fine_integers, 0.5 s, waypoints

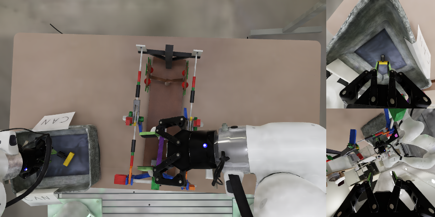R 372 48 368, -8 93 -36, -93 6 36, 70. L 310 409 79, -7 -13 -99, 84 -55 1, 32. Camera 455 -8 852, 2 2 -100, -1 -100 -2
37242,4849,36771,-12919,17705,12901,7016,30995,40938,7931,26864,14518,-1877,3161

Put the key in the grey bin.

37412,2247,37771,-12962,17697,12918,7050,30995,40938,14431,26854,14532,-1942,3165
